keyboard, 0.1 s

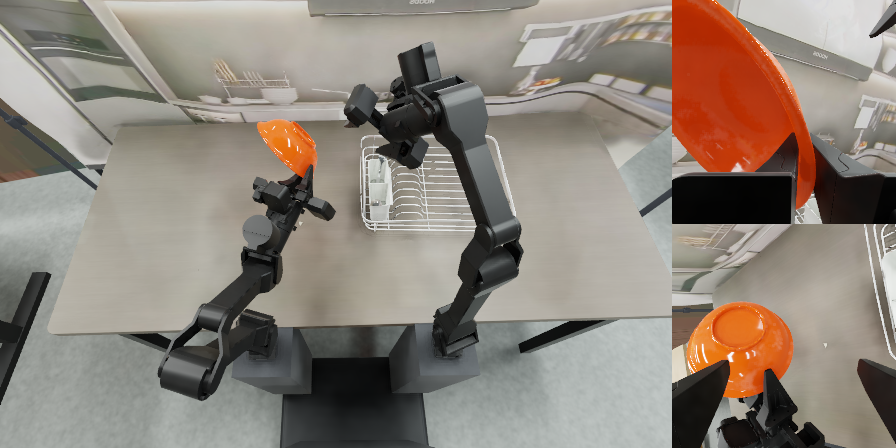R 45 547 499, -56 72 41, 73 67 -17, 86. L -75 628 483, 42 -27 87, 86 -17 -47, 3. Camera 909, -2 88 48, 100 2 0

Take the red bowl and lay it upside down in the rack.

R> x1 L> d18 r7 s13 e5 l4 x3
